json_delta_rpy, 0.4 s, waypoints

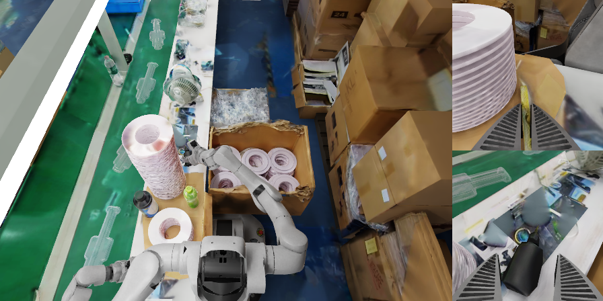R 608 208 62, 50 42 -76, 65 -76 0, 90. L 30 284 26, 24 -73 -64, -95 -32 2, 13. Camera -122 -3 1321, 52 0 -86, 2 -100 1

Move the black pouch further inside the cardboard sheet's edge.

{"right": {"position": {"x": -0.9, "y": 0.9, "z": -0.4}, "rotation": {"roll": 0.1, "pitch": 0.1, "yaw": 0.1}, "grip": 0.77}, "left": {"position": {"x": 1.1, "y": 1.6, "z": -0.9}, "rotation": {"roll": 0.2, "pitch": -0.5, "yaw": 0.0}, "grip": 0.29}}
